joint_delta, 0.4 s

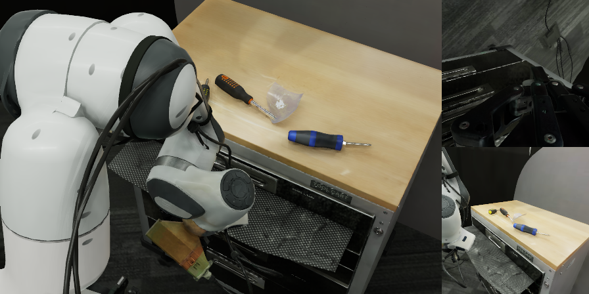R joints 13 17 -3 -151 89 152 -76, 370 116 -129, 8 49 -87, -1 87 49, 1. Camera -143 -313 889, 57 35 -74, 52 -85 0

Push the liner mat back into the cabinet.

R500563491581473508526500
